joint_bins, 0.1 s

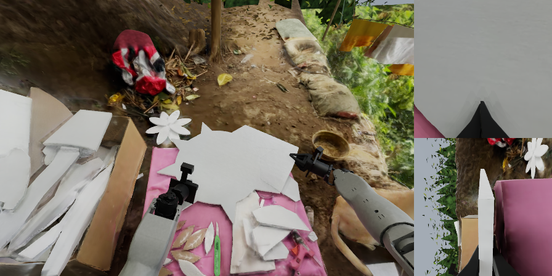R joints -27 -32 32 35 -89 -50 54, 685 -323 24, 60 80 -4, -3 -4 -100, 9. L joints -8 12 -14 -100 4 39 7, 556 124 28, 73 -27 -63, -36 -93 -1, 0. Torso joints -520. Base. Camera 159 61 767, 65 -1 -76, -1 -100 0

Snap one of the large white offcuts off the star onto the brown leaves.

132 126 122 139 119 126 111 0 128 129 128 128 128 128 129 0 128 128 128 128
